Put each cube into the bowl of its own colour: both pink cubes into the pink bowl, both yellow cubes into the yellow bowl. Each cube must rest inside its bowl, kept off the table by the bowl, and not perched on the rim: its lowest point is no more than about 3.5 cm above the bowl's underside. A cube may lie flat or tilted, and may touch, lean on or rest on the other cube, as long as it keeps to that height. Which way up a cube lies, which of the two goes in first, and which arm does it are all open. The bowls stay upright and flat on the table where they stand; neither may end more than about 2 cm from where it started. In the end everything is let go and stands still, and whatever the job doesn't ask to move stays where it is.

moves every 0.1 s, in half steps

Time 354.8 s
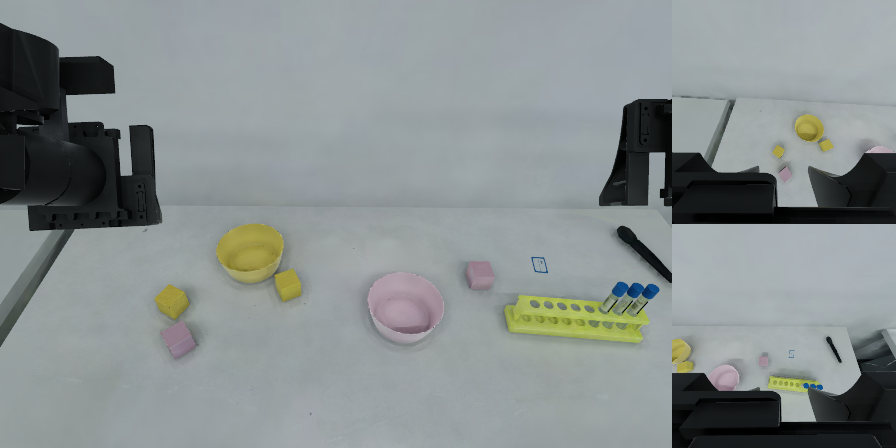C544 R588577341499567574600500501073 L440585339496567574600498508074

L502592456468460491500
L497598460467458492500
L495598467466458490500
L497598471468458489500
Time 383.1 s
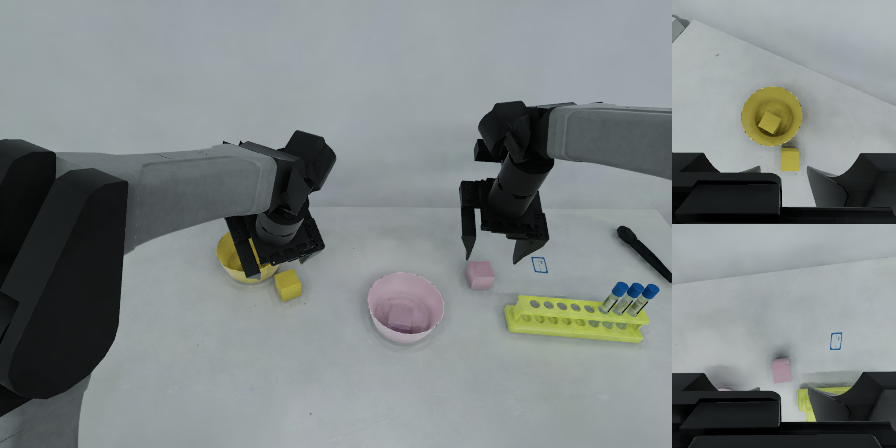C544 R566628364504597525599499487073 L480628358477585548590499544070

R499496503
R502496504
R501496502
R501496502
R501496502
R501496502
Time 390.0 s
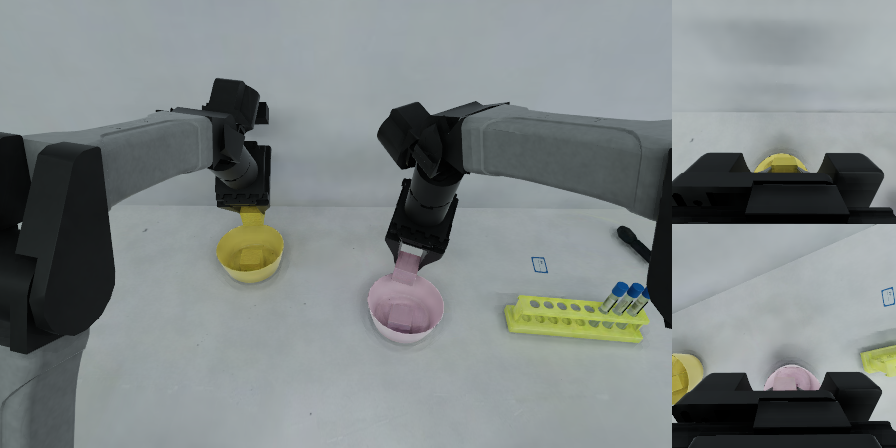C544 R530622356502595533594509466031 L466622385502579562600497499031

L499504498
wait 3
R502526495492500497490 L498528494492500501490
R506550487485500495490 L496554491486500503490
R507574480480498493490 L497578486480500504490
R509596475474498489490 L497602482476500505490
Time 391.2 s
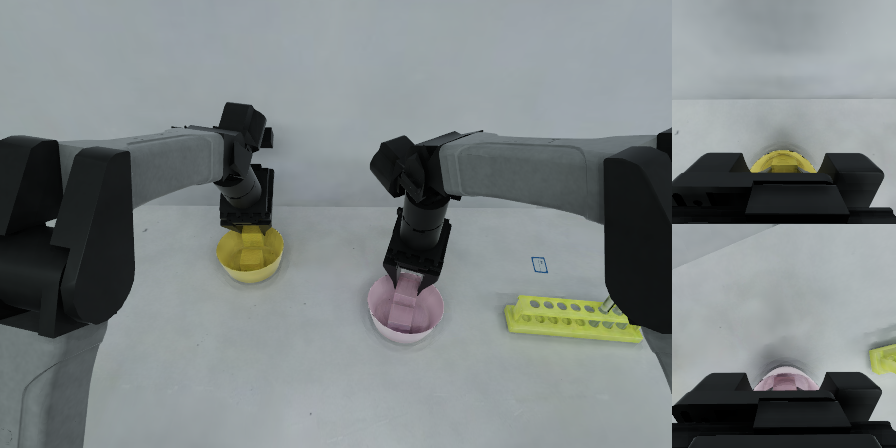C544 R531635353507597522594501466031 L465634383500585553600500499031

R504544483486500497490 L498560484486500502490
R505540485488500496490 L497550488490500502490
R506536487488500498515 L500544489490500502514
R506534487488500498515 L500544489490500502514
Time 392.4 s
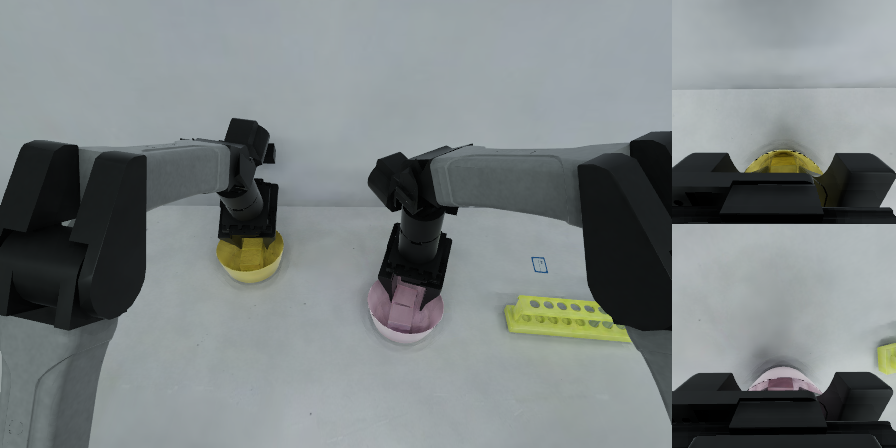C544 R531640350508598515594497466045 L465640381499588548600501499045

R487402527522500513500 L503412514519500494500
R483364533531500518500 L505372517527500493500
R494344513525500509500 L503346501524500495500
R509344490516500498500 L496338480514500498500
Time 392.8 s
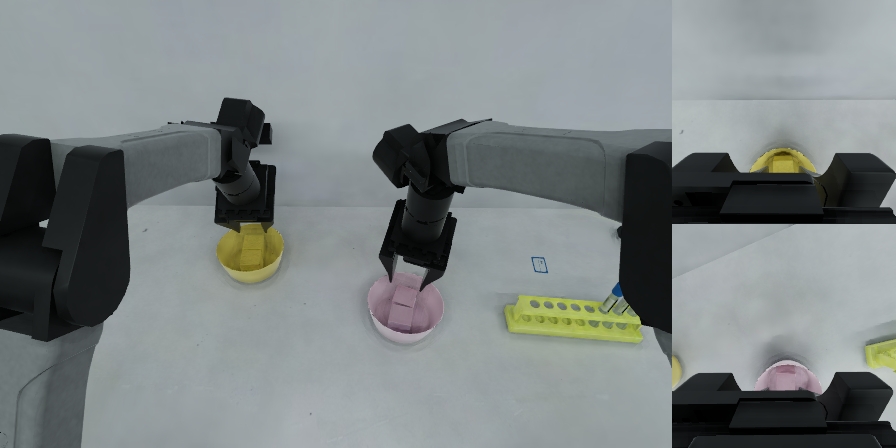C544 R530627353503597523594505466045 L465628382501584555600499499045

R519386473508500493529 L493378466506500500528
R529432465502502488529 L492420464501500502528
R527466461497500488518 L489456463499500503518
R525480466498502490500 L490476465
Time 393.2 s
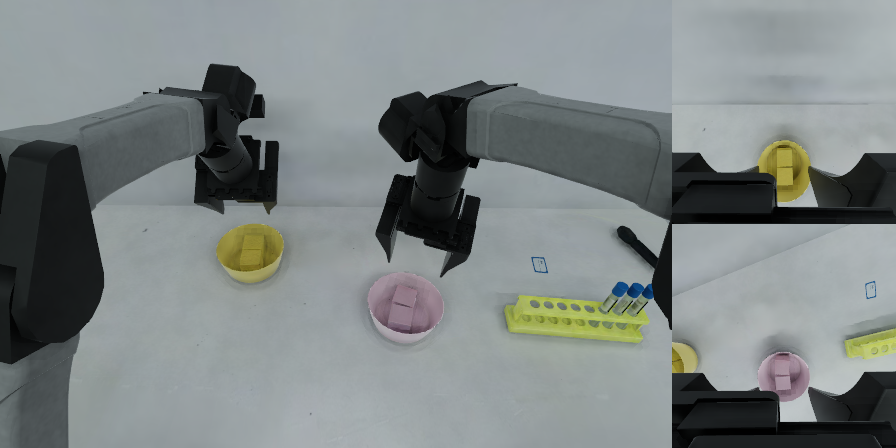C544 R532617350506597524594502466075 L464617379501583556600499500074

R523480471499502492500 L491480467497500503500
R520474475501502493500 L491474471
R518468480507502495500 L493464477
R514466481507502495500 L494462479
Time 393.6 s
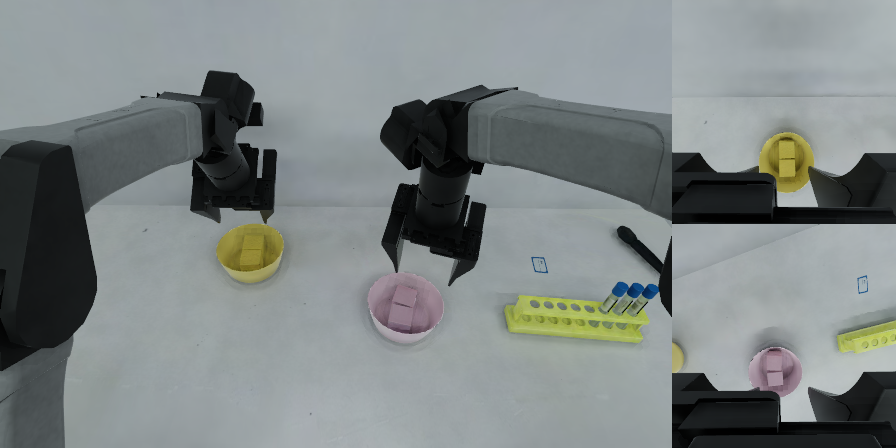C544 R534618346510597521594498466074 L463618376500584554600500500074

R510470487507502497500 L494462485
R507472495508502499500 L495466489
R506476498508502499500 L496472491
R506476498508502499500 L496474491
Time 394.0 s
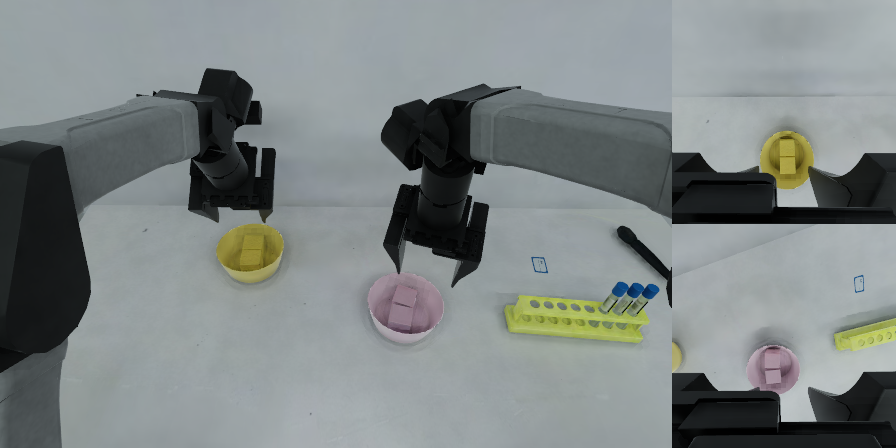C544 R535617345510597521594497466074 L463618375500584554600500500074

R506476498508502499500 L497472493
R506476498508502499500 L497470493
R504476498506502500500 L498472494
R502484499 L498480496
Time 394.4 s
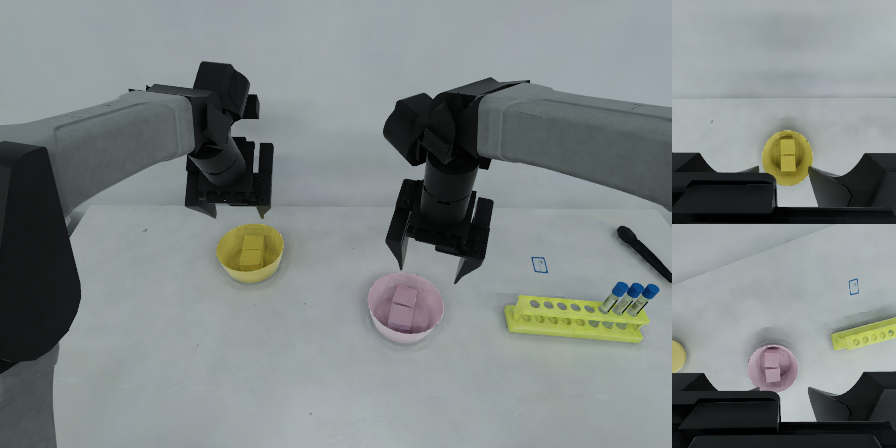C544 R535614345510597523594498466074 L463614375500583556600500500074

R502496499 L499496498
L499508498
R501504497 L501510497
R499504498 L501510497
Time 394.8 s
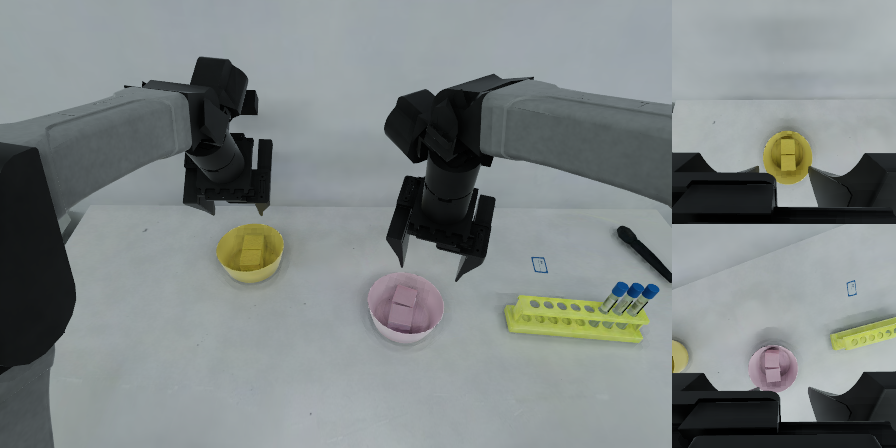C544 R536613345511596524594498465074 L462613374500583556600500500074

R499504498 L500510500
L500508500
L501508502
L501508502
L501506502
L501506502
L501506502
L501506502
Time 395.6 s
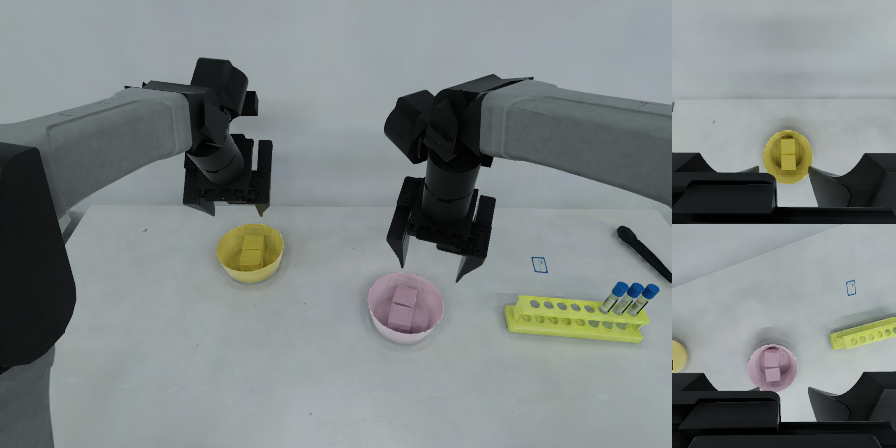C544 R536613345511597524594498465074 L462613374500583556600501500074

L501506502
hold
hold
hold
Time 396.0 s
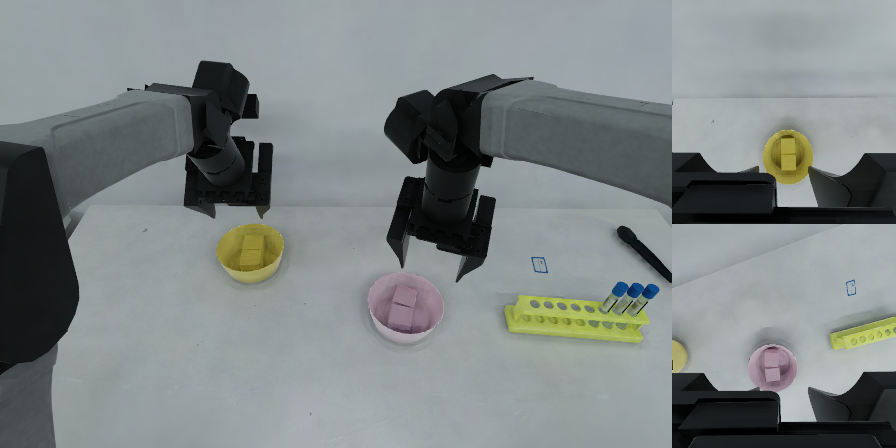C544 R536614345511597524594498465074 L462614374500583555600501500074

hold
hold
hold
hold
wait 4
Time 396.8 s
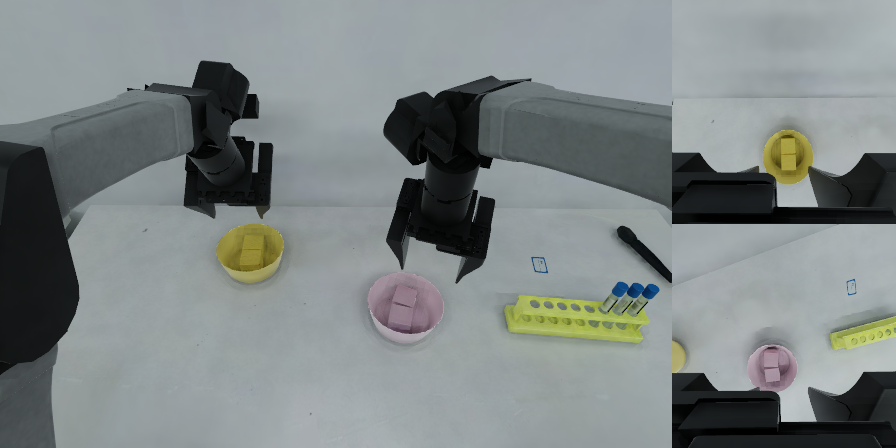C544 R536614345511597523594497465074 L462614374500583555600501500074

hold
hold
hold
hold
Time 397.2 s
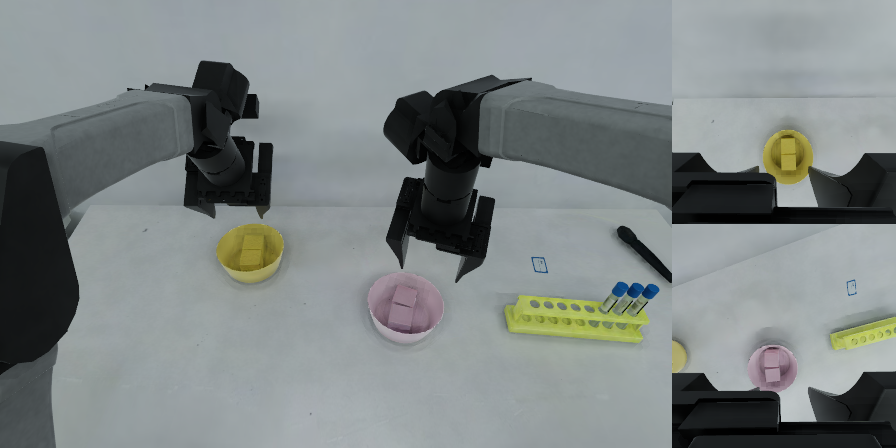C544 R536614345511597524594498465074 L462614374500583555600501500074

done
